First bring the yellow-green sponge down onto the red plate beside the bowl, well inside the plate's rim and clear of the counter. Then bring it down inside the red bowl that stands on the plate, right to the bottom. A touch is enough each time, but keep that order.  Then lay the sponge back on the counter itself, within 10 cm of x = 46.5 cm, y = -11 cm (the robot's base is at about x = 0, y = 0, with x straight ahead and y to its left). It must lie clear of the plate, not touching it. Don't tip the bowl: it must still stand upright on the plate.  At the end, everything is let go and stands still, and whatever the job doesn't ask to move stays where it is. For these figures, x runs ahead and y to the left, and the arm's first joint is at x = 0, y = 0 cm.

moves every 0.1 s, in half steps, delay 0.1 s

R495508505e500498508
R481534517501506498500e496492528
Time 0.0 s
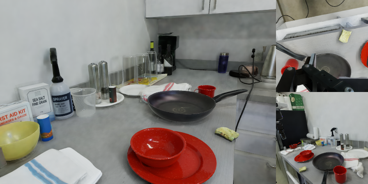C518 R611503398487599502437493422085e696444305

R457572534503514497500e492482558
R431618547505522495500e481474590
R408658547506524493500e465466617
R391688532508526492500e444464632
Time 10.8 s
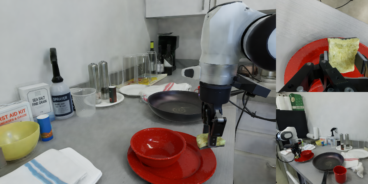C518 R545572358501600500491500400045e636438329

hold
hold
R501498496
R499498496
R501498496
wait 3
R485518500
R470536502
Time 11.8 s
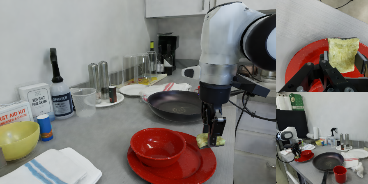C518 R545572358500600499490499400045e635438328

R470538504
R463548512
R460552518508500500490
R457552519508500500490
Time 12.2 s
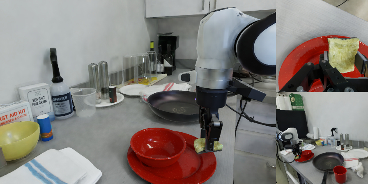C518 R542576356501600496490497401045e630440326

R461548520508498502490
R469538520508498502490
R476534518506498502490
R481530517506500502490
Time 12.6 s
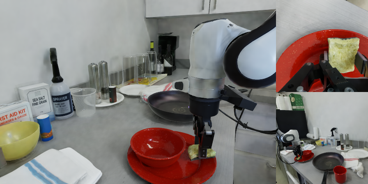C518 R539581357502600497490498401045e624443323

R483528516505500504490
R485530517505500504490
R485530515505498504490
R485532515505498504490
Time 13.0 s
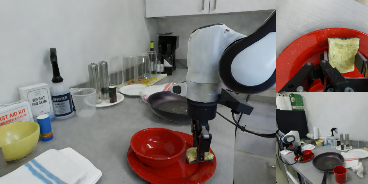C518 R538584357502600497489497401045e621444323

R487526515505498504490
R487520515505498504490
R489516516506500502490
R491516516506500502490
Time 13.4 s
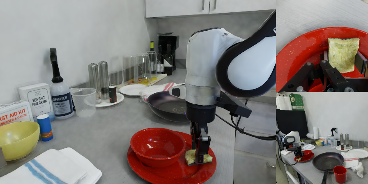C518 R537585357501600497490497401045e620445322

R492516514506500502490
R494516515506500502490
R494516513506500502490
R497514512
